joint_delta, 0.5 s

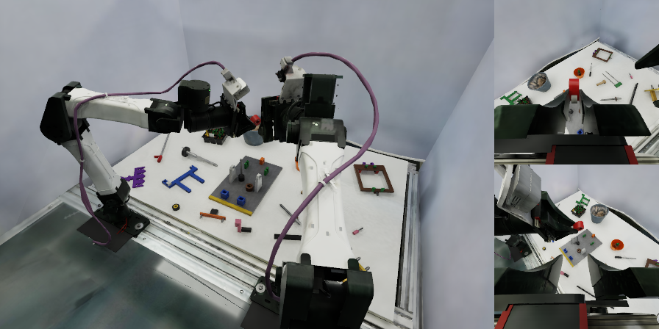R joints 20 54 71 -36 -32 -7, 234 -127 354, 57 77 -28, 79 -61 -7, 54. L joints -60 81 68 3 -29 7, 297 -35 312, 85 -50 -14, -52 -83 -18, 20. Camera -290 -340 692, 68 37 -63, 47 -88 -1

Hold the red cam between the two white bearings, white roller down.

R546606579530394616501 L487310315694542674480
